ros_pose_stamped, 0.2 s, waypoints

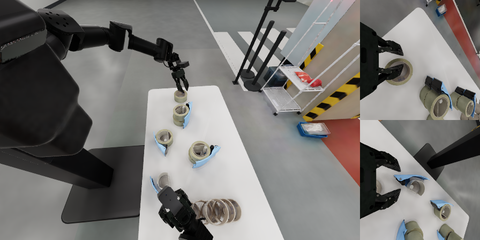R 362 -240 45, -34 40 -85, 76 65 0, 64. L 503 470 51, 35 -40 -85, -76 -65 -1, 33. Camera 403 -301 717, 5 60 -80, 100 -7 0
right_pose: {position: {x: 0.3624, y: -0.2396, z: 0.0445}, orientation: {x: -0.404, y: -0.873, z: -0.116, w: 0.247}}
right_gripper: {position: 0.0644}
left_pose: {position: {x: 0.5028, y: 0.4702, z: 0.0505}, orientation: {x: 0.872, y: -0.405, z: 0.252, w: 0.114}}
left_gripper: {position: 0.0335}

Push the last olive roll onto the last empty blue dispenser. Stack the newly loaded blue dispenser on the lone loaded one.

right_pose: {position: {x: 0.3538, y: -0.2302, z: 0.0272}, orientation: {x: -0.402, y: -0.873, z: -0.115, w: 0.251}}
right_gripper: {position: 0.0600}
left_pose: {position: {x: 0.5031, y: 0.4705, z: 0.0474}, orientation: {x: 0.872, y: -0.405, z: 0.251, w: 0.113}}
left_gripper: {position: 0.0000}
